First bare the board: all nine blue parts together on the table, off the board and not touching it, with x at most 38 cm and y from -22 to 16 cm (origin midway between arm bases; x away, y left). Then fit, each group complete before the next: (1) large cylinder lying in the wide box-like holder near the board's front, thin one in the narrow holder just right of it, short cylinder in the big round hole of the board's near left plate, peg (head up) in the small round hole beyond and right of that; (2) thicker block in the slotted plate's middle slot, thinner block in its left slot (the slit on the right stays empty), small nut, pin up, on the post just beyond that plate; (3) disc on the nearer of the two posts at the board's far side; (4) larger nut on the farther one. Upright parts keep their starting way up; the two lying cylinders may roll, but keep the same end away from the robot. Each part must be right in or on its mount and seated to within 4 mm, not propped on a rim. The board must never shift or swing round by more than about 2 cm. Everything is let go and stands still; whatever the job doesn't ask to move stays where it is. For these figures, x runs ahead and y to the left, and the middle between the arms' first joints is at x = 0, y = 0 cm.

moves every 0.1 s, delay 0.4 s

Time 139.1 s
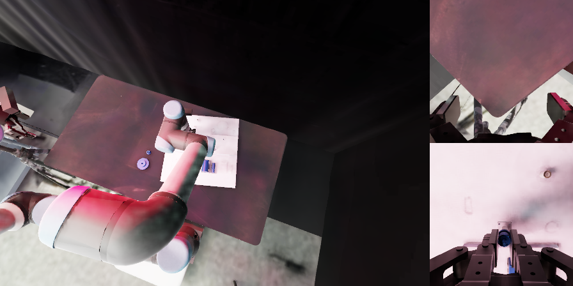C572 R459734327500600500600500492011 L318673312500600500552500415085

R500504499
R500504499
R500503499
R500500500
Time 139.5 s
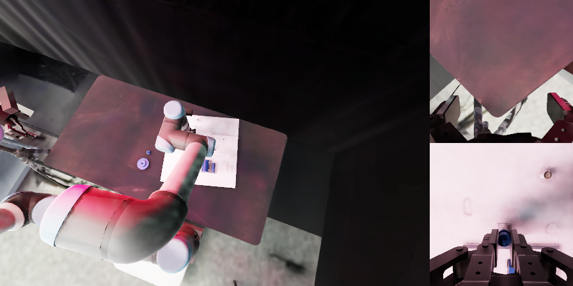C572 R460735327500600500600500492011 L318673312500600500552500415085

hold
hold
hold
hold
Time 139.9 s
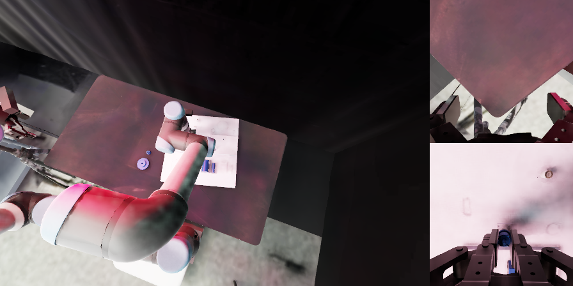C572 R460736327500600500600500492011 L318673312500600500552500415085

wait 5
R500501500
R500502500
R500502500
R500500500
hold
hold
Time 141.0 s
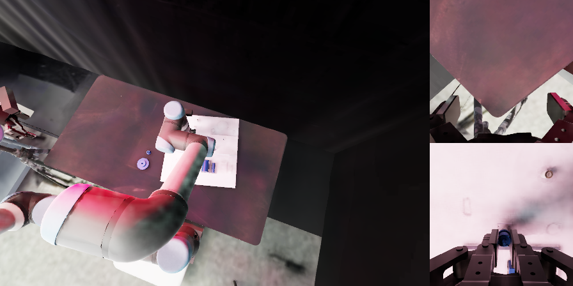C572 R460736327500600500600500492011 L318673312500600500552500415085

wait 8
R500500501
hold
R500500501
R501500502
R501500502
R501500502
R500500502
R500500502
R500500502
R499500502
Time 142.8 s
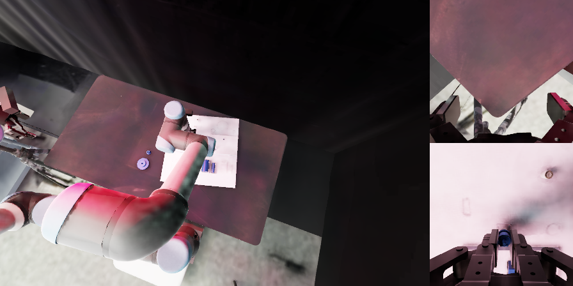C572 R460736328500600499600500492011 L318673312500600500552500415085

R499499501
hold
R500499500
R501500501
hold
R501500501
R501499502
R501499502
R500500503
R500500502
R500500501
hold
hold
hold
R500500501
R500500500
hold
R500500499
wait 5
R500499499499500500536
R500499500499500500536
R500489500500500500536
R500480500500500500526
R483475489500500500515
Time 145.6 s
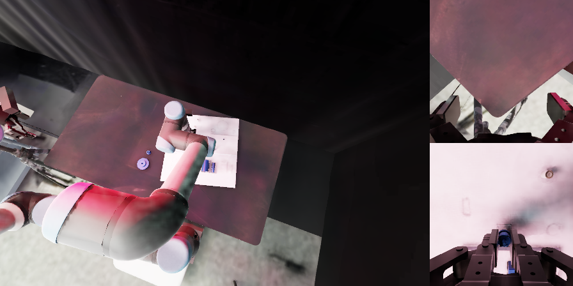C572 R460736328500600500600500492011 L318673312500600500552500415085

R467477479
R448486466
R442495462
R437502458
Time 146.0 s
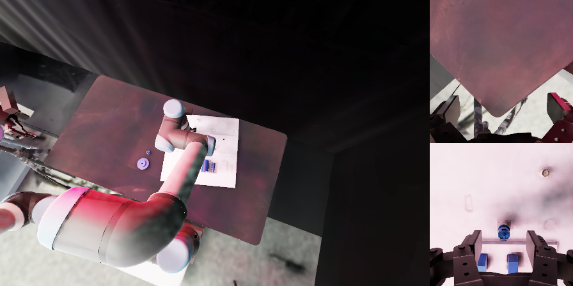C572 R459731327500600499600500492047 L318673312500600500552500415085

R437502459
R436501458
R436501458
R441504460
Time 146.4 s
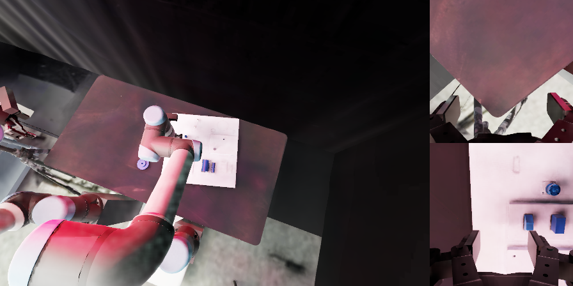C572 R439728313500600499600500492047 L318673312500600500552500415085

R446506462
R462512473
R474515482
R489512493
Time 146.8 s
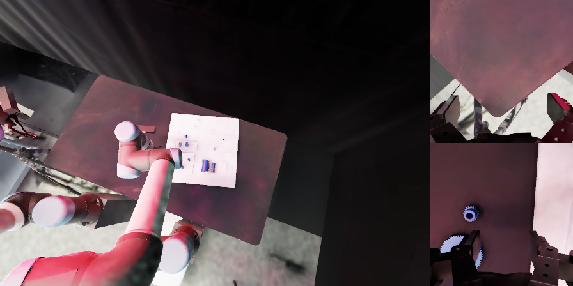C572 R416728298500600499600500492047 L318673312500600500552500415085

R495506496
R499502498
R499502498
R500501499
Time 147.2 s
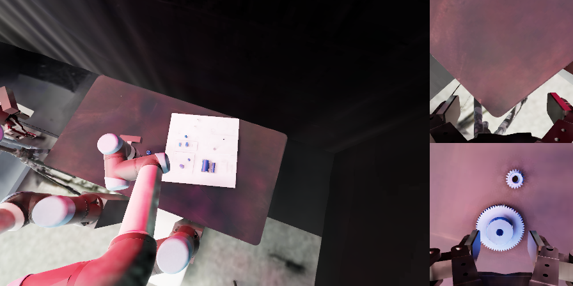C572 R405732291500600500600500492047 L318673312500600500552500415085

R500501499
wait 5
R499513499
R499524499
R499523499
R499513499
R499505500
R500503500
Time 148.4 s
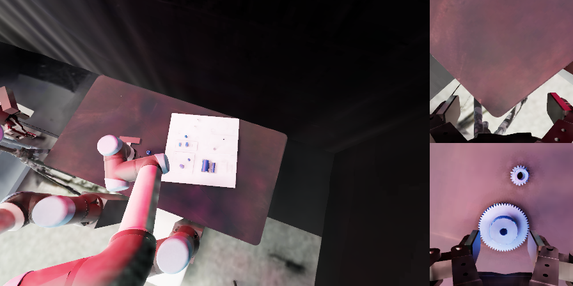C572 R405736291500600499600500492047 L318673312500600500552500415085

hold
hold
hold
R500499500500499500460
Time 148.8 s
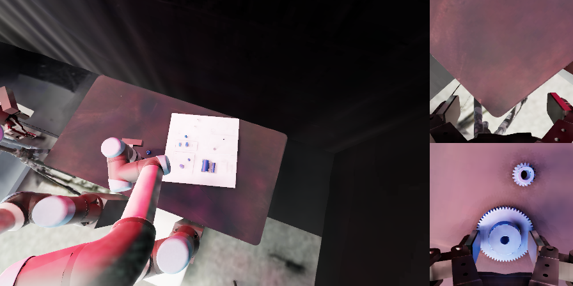C572 R405740291500600499600500492047 L318673312500600500552500415085

R500499500500499500460
R500499500500500500460
R500499501501500500467
R501484501501500500469
R501470501500500500469
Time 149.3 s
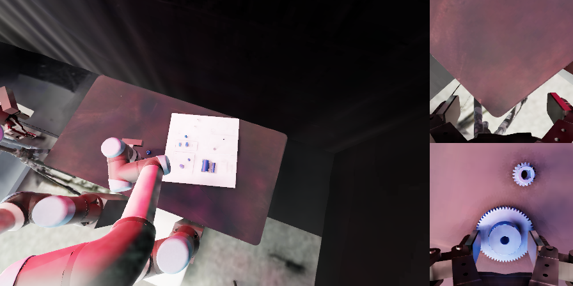C572 R405740290500600499600500493032 L318673312500600500552500415085

R517460514500500500469
R533460527
R551474541
R558488546
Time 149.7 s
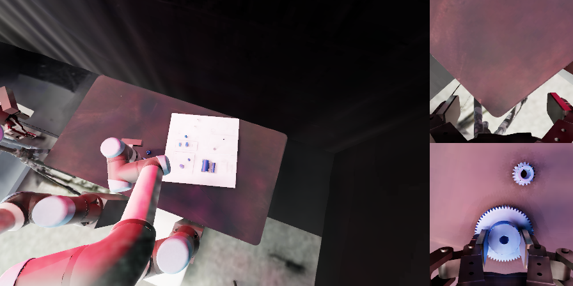C572 R405735290500600499600500493030 L318673312500600500552500415085

R563499549
R563498549
R562499549
R563499549
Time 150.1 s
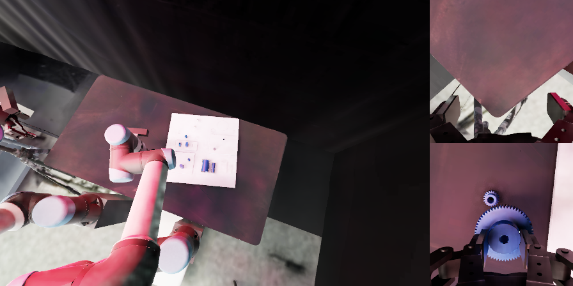C572 R420726302500600499600500493030 L318673312500600500552500415085

R563500549
R564500548
R560501546
R557503543
